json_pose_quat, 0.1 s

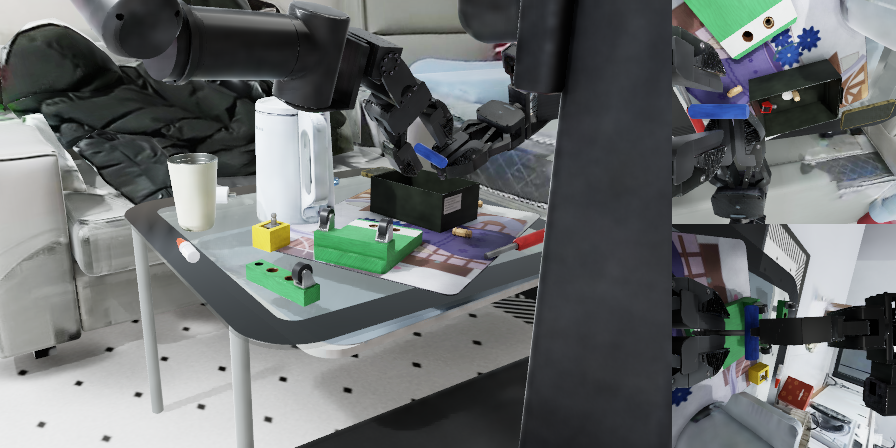R 244 -119 134, 3 91 -41, 97 6 23, 7. L 235 -81 160, 25 -68 -69, -11 -72 68, 44. Camera -527 573 387, 80 -50 -33, -53 -85 0
{"right": {"position": [0.244, -0.119, 0.134], "rotation": [0.326, -0.527, -0.653, -0.437], "gripper": 0.007}, "left": {"position": [0.235, -0.081, 0.160], "rotation": [0.372, 0.918, -0.004, 0.136], "gripper": 0.044}}

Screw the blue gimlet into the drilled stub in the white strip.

{"right": {"gripper": 0.000}, "left": {"position": [0.236, -0.086, 0.157], "rotation": [0.372, 0.918, -0.005, 0.137]}}
